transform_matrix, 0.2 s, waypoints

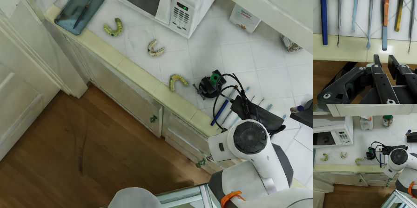R 171 -371 81, 4 -20 -98, -72 -69 11, 19. Camera 109 -94 1107, 23 -5 -97, -23 -97 0
matrix: 0.693 -0.720 0.040 0.171 -0.699 -0.685 -0.203 -0.371 0.174 0.113 -0.978 0.081; gripper: 0.019

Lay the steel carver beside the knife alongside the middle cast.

matrix: 0.618 -0.764 0.185 0.213 -0.725 -0.645 -0.242 -0.397 0.304 0.015 -0.953 0.052
